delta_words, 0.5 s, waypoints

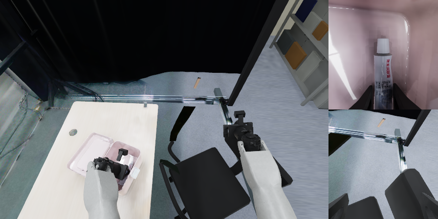R 358 731 440, 8 62 78, 99 -14 1, 89. L -207 880 250, 35 92 17, 89 -27 -36, 26. Base. Camera 910, -1 80 60, 100 1 0

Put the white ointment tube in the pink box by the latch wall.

L up 1 away 1 tipaway 0 open 17 B500500500
